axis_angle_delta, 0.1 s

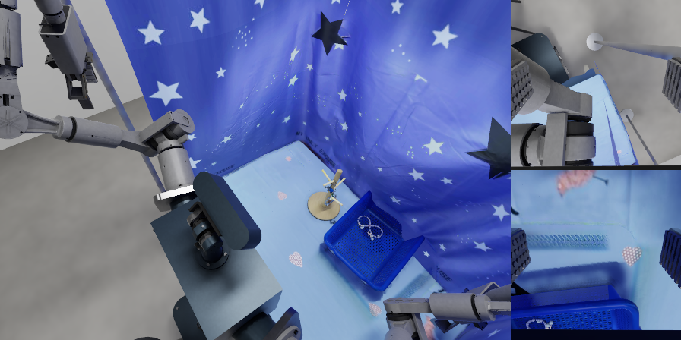R 450 -406 203, -1 2 -100, -100 -1 1, 81. L -111 482 653, -9 14 -99, 40 91 10, 81. Camera -81 -212 1117, 32 48 -82, 83 -56 0

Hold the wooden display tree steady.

right position: 0.0 0.0 0.0
left position: 0.0 0.0 0.0; rotation: 0.32 -0.87 0.37 0.1
